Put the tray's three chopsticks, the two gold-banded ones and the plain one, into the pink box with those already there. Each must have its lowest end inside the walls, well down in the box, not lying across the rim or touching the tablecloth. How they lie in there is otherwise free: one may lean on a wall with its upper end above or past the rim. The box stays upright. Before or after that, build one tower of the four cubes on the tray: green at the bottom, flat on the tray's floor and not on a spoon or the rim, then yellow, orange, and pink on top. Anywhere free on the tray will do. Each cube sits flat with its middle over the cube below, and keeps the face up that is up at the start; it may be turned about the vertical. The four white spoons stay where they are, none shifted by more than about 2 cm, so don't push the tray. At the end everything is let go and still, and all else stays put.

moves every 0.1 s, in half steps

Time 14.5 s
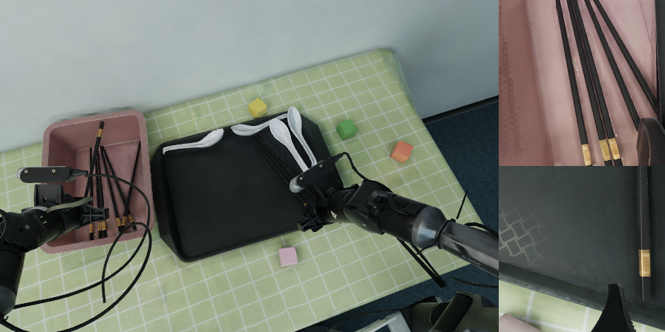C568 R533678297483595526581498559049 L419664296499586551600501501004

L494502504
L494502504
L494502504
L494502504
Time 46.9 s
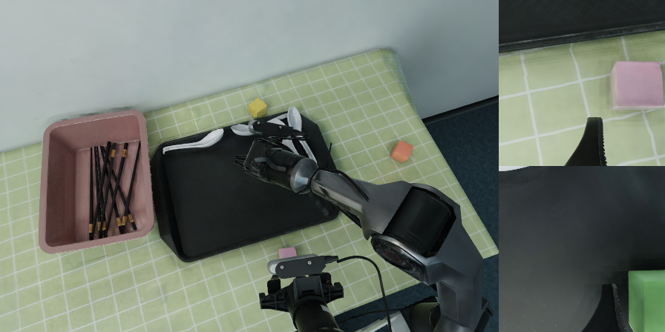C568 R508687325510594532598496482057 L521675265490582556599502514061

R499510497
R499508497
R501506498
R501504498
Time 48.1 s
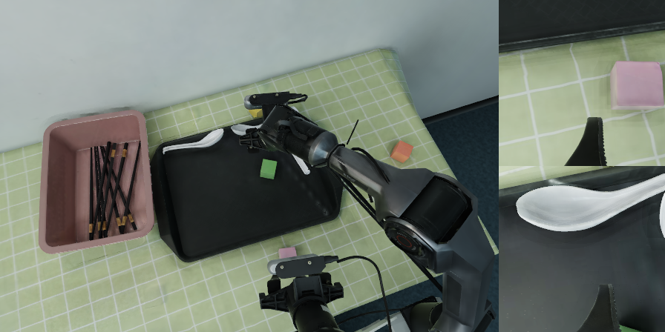C568 R509677337499593536599496514059 L521675265490582556599502514061

R485480574509448505500
R486480572509448505500
R486482548506464507500
R487482542506468507500
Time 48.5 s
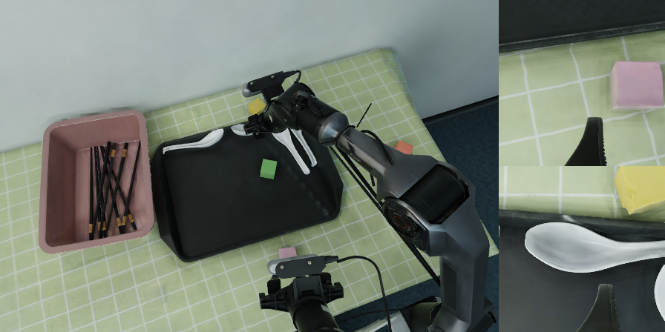C568 R508676348487592536591497542059 L521675265490582556599502514061

R485484539506472507500
R487482542506470507500
R489484534506478507500
R489482530504482506500
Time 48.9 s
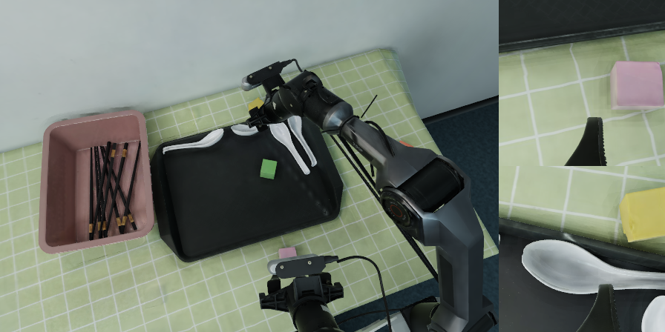C568 R508676354480591536584497554059 L521675265490582556599502514061

R489484524504484506500
R490484522503484503500
R493486519503486503500
R494486517501486503500
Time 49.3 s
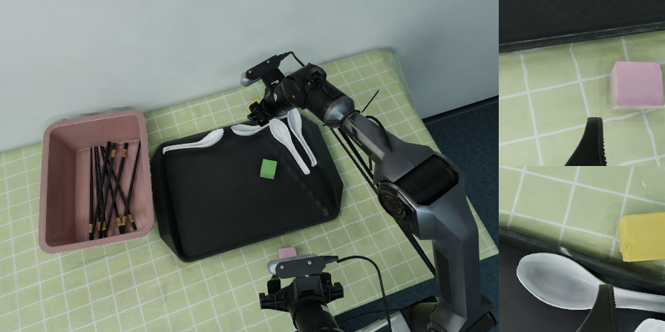C568 R507675357476590536579497561059 L521675265490582556599502514061

R494486517501486503500
R493486512500490504500
R493488506500494504500
R495488502
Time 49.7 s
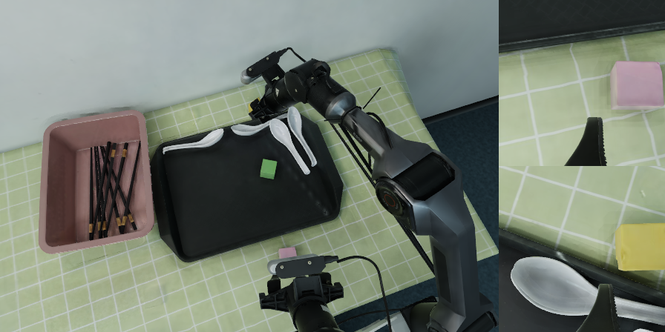C568 R507675359474590535576497565059 L521675265490582556599502514061

R494488500
R496488500
R496488500
R496488500
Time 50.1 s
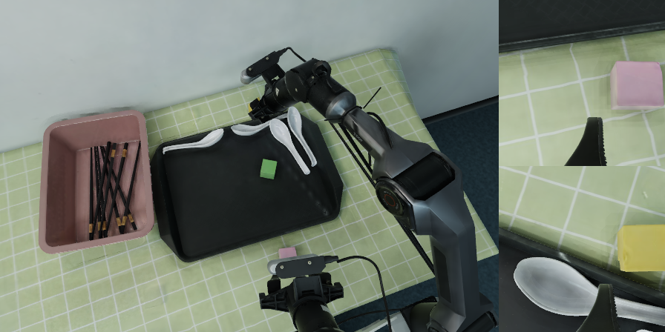C568 R507675359473590534576498565059 L521675265490582556599502514061

R497490501
R498492499
R500496500
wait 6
R491510514
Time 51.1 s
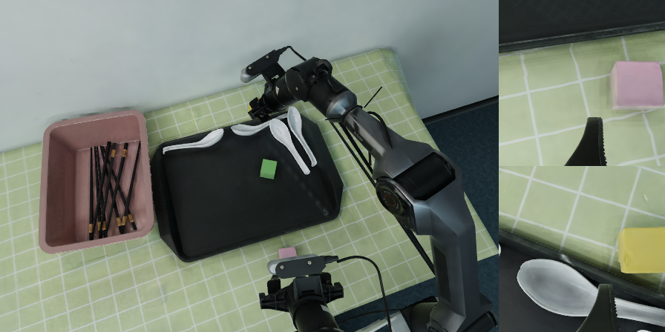C568 R506674359473590534576498565059 L521675265490582556599502514061

R482524525
R477542534
R477558532
R485564522
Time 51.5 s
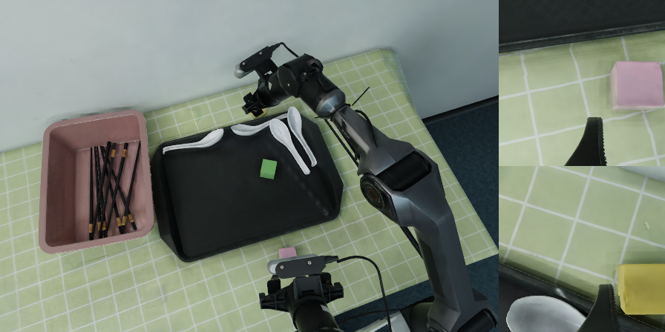C568 R502678365472589536576498565059 L521675265490582556599502514061

R491562514
R495558507
R496552505
R496536505
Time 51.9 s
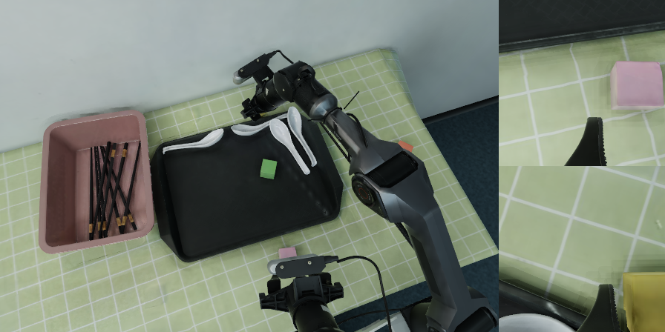C568 R502685366473590534576498565059 L521675265490582556599502514061

R497526501
R498522499498500499460
R498520499498500499460
R500518500498500499460
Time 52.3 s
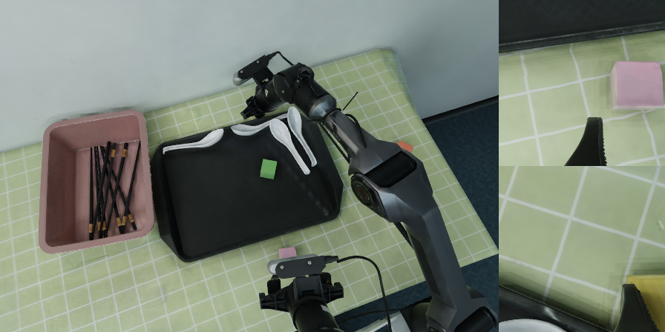C568 R502686366472590535576498565033 L521675265490582556599502514061

R500516500498500499467
R498514499500498500467
R500514500500500500467
R501478498
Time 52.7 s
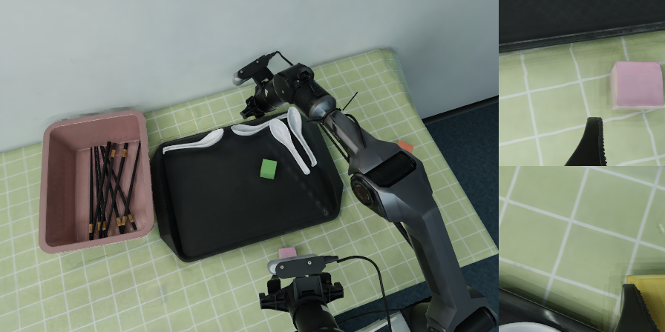C568 R501687367472589535576498565033 L521675265490582556599502514061

R501442496
R507420481499494497490
R511404470501488498490
R519424449500478500490
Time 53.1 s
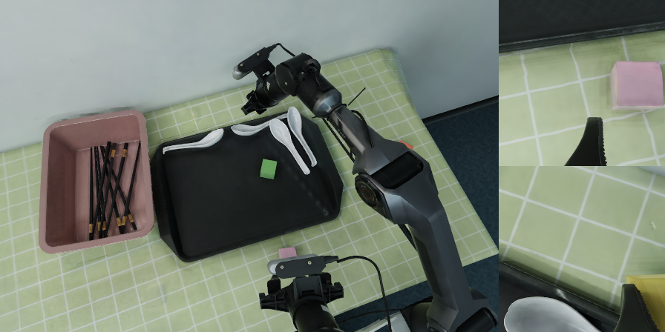C568 R502677364471590533573498568033 L521675265490582556599502514061

R523448432500472500490
R526470424500468500490
R523478427504468501490
R522478429505468504490
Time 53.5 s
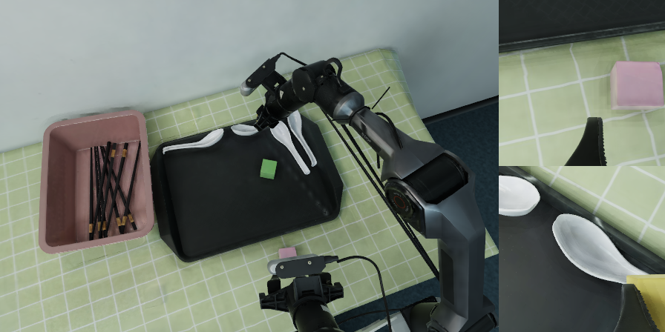C568 R507674350467591525560500580033 L521675265490582556599502514061

R522476429505468504490
R523476427505468504490
R523478427505468504490
R523478427505468504490
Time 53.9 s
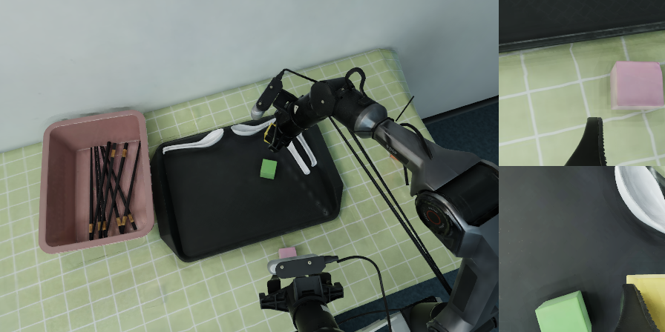C568 R511673337462591518544501590033 L521675265490582556599502514061

R522480429505468504490
R516482452505478504490
R513482458503482503490
R515484461504484501490
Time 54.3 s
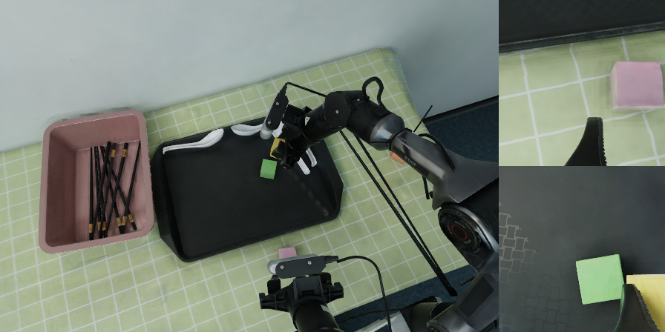C568 R514672328458590513531501595033 L521675265490582556599502514061

R515484461504484501490
R511486466504486501490
R510486474503488503490
R508486478501490503490
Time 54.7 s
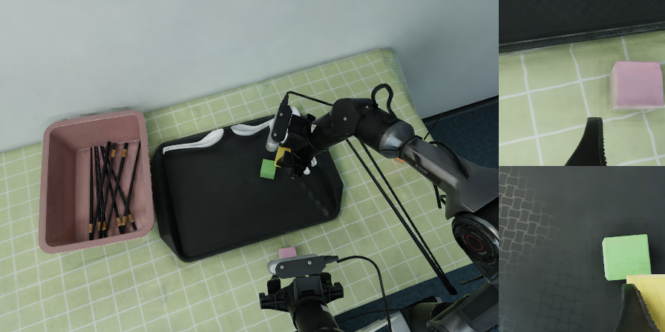C568 R516671323457590510523500597033 L521675265490582556599502514061

R508486479501492503490
R506488479502492501490
R507488477500492500490
R507488477499492502490
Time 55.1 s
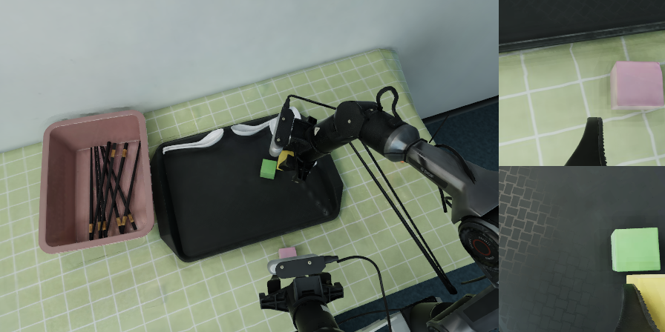C568 R517671321456590509520500598033 L521675265490582556599502514061

R506488479499494502490
R504490482
R504490489
R503490491
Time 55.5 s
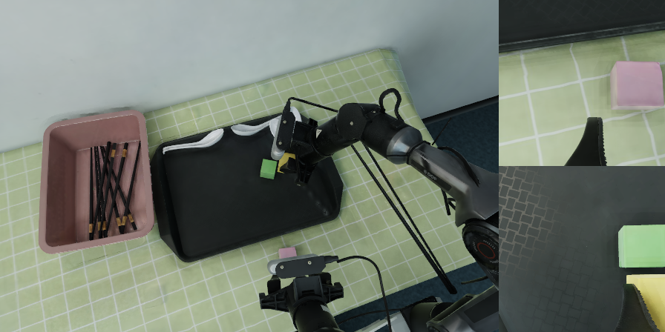C568 R518670320456589508518500598033 L521675265490582556599502514061

R502490490
R502490490
R503492493
R502496494
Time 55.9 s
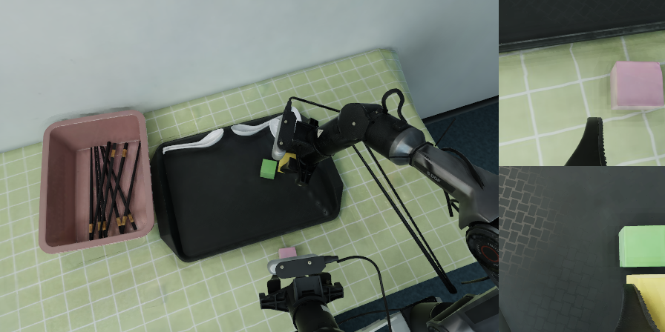C568 R518669319455589509518499598033 L521675265490582556599502514061

hold
hold
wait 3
R480506508
R458512514
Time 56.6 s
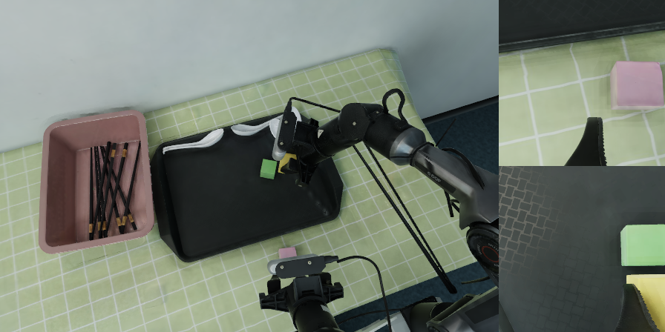C568 R517669319455589508518500598033 L521675265490582556599502514061

R443520521
R436524523500502500490
R455530517
R471532515
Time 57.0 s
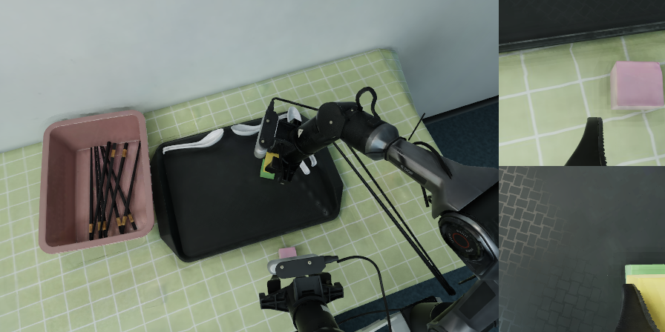C568 R510674320456589506518502598033 L521675265490582556599502514061

R484532513
R487530512506502500490
R489520511
R492514505
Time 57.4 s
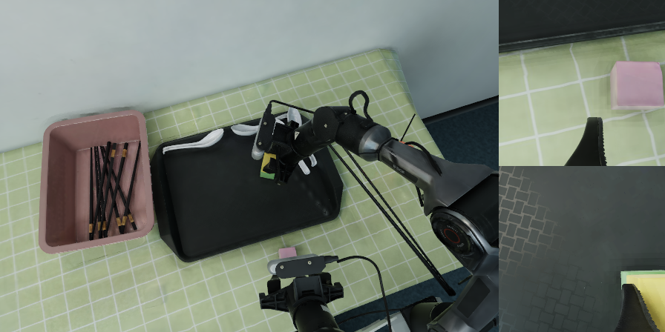C568 R509677322456589508519501598033 L521675265490582556599502514061

R492510504503500499527
R493508502503500499527
R493508502502500501522
R495508502
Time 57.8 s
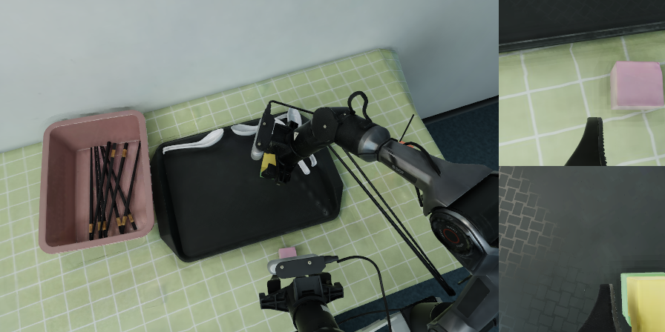C568 R509677322456589509519500598059 L521675265490582556599502514061

R495508502
R496506500
hold
R516472497
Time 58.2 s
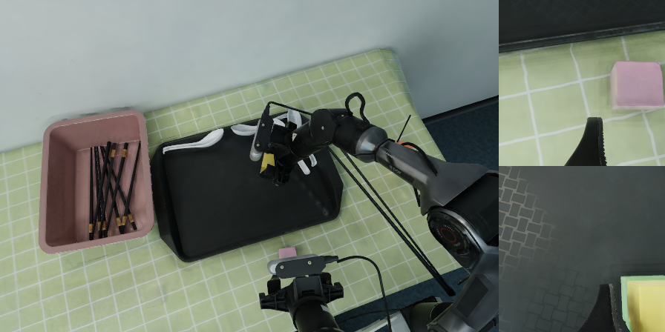C568 R508678322456589509519500598059 L521675265490582556599502514061

R534444495
R557438496498502499500
R577446499499504497500
R589474501498506495500
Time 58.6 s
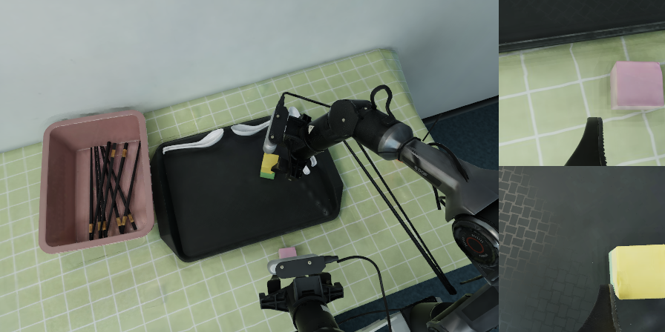C568 R516670323455589511522499598059 L521675265490582556599502514061

R595492503498508495500
R594500505500508496500
R594500505499508497500
R592500506498508499500
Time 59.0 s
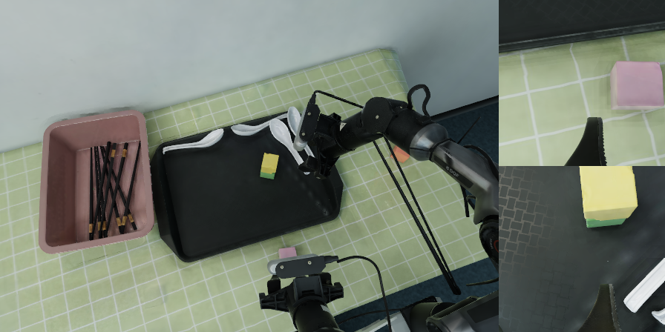C568 R531670324458590512527499596059 L521675265490582556599502514061

R589498508498508499500
R588498505498508499500
R588500503498508499500
R588500503498508499500
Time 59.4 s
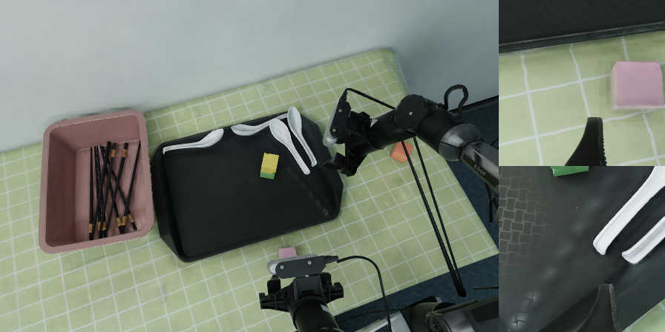C568 R545671326459590515532499595059 L521675265490582556599502514061

R587500502498508499500
R587500502498506499500
R587500502497506501500
R587500501497508501500
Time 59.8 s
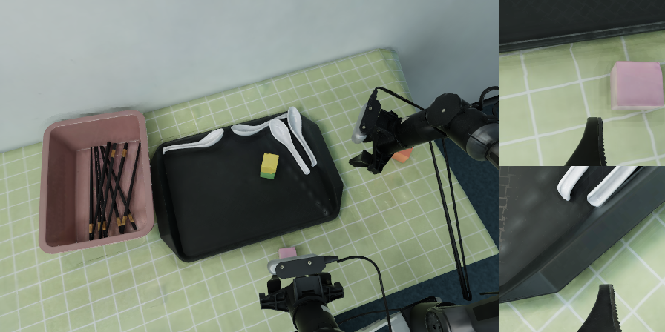C568 R560672328461590517537499593059 L521675265490582556599502514061

R585500500497508501500
R585502500497508501500
R585502500497508501500
R585504500496508500500
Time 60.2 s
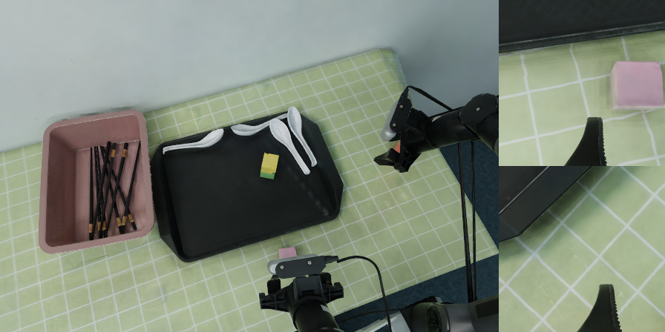C568 R574673329462590519542498591059 L521675265490582556599502514061

R578506501496506500500
R555502501
R548498503498502499500
R546498502
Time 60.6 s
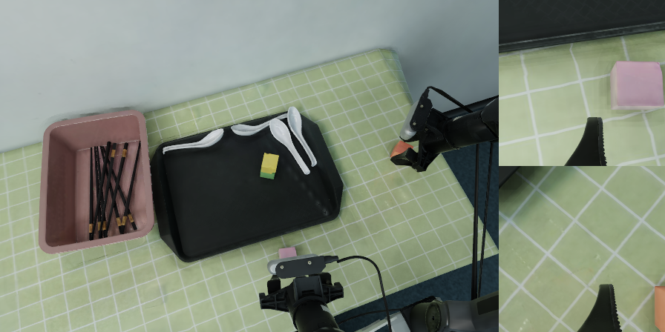C568 R584674330463591520546499589059 L521675265490582556599502514061

R546498502498502499500
R540500500
R532498499498502499500
R527498497
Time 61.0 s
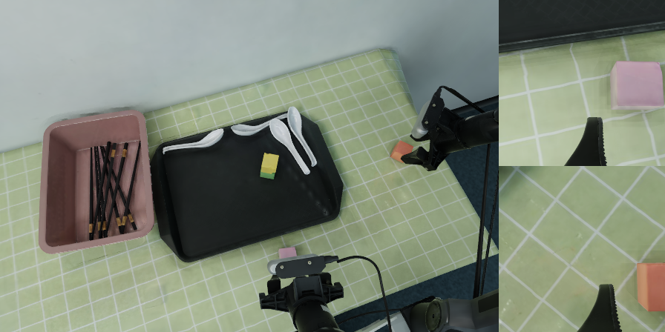C568 R589674331463591521548499588059 L521675265490582556599502514061

R524498498
R524498498
R524498498497500501500
R524498498
